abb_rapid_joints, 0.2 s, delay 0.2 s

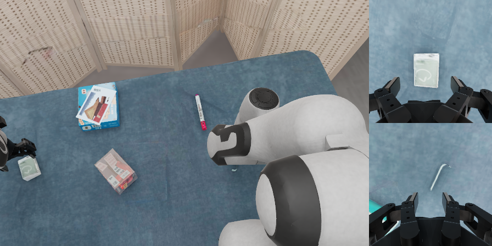R joints -13 -8 5 -170 3 162 115, 319 -300 69, 1 0 -100, -15 99 0, 40. L joints 10 6 12 -148 -3 155 -39, 413 415 73, 0 0 -100, 31 -95 0, 82. Camera 9 -48 999, 42 -9 -90, -20 -98 0
T_ROB_R: MoveAbsJ [-13.4,-8.4,5.3,-170.2,3.3,162.3,115.3], vmax, fine, tool0;
T_ROB_R: g_MoveTo 40.4;
T_ROB_L: MoveAbsJ [9.9,6.4,11.6,-148.3,-3.3,154.5,-38.9], vmax, fine, tool0;
T_ROB_L: g_MoveTo 82.3;

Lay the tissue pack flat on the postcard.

T_ROB_R: MoveAbsJ [-14.7,-10.9,5.2,-171.6,3.4,160.7,115.3], vmax, fine, tool0;
T_ROB_L: MoveAbsJ [9.9,6.9,11.5,-147.8,-3.3,154.4,-38.9], vmax, fine, tool0;
T_ROB_L: g_MoveTo 81.9;
